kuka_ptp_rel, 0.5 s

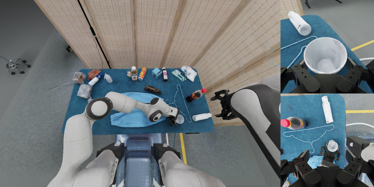R joints -8 -29 -17 -137 -8 108 26, 355 -432 365, -1 2 -100, -100 2 1, 85. L joints 9 78 -60 -115 35 168 18, 313 -341 48, -33 -72 -61, -91 42 0, 85. Camera 231 -3 853, 38 0 -93, 2 -100 1

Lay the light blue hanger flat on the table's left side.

L: PTP_REL {A1 1.99, A2 -0.36, A3 -0.31, A4 -1.30, A5 -0.09, A6 -0.57, A7 0.75}
